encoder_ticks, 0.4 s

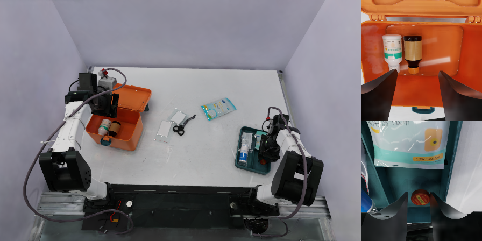R joints -17 82 45 -46 1 -1, 200 -375 32, 12 -6 -99, -28 -96 3, 26. L joints 5 86 78 -51 9 14, 347 318 178, 52 -10 -85, -19 -98 0, 56. Camera -165 0 978, 51 1 -86, 2 -100 0
1853,2983,2563,1527,2064,2033,26,2109,3028,2933,1467,2150,2205,56

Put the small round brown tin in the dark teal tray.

1846,2995,2543,1575,2044,2016,12,2109,3028,2933,1467,2150,2205,56
